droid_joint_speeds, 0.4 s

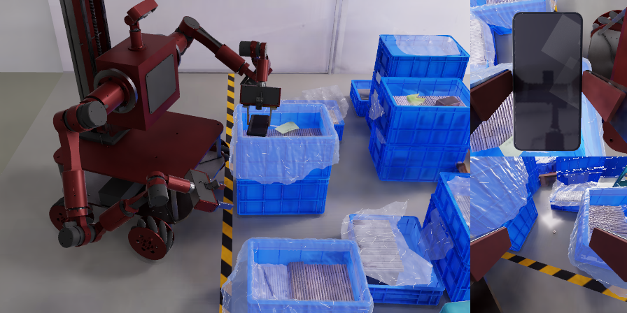R joints 114 -57 -96 -113 62 73 -6, 460 -268 357, 63 57 -52, 59 -79 -15, 92. L joints -147 -91 145 -104 -58 105 -4, 472 79 479, 7 -37 -92, -98 -19 0, 79. Camera 959 -1534 1463, -28 78 -56, 94 34 0

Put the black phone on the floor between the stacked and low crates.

[1.19, -0.27, -0.32, -0.13, 0.36, 1.44, 0.40, 0.00, -0.08, -0.62, 0.02, 0.91, -0.04, -0.11, 1.24, 0.59]
